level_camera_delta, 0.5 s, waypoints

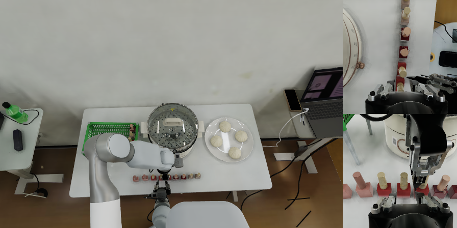R -37 1302 285, -3 71 71, 100 0 4, 39. L -21 1272 307, 0 100 0, 10 0 -99, 35. Camera 1348, 1 87 49, 100 -1 0

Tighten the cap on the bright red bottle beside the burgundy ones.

R505511496499492500499 L514499502500492500501
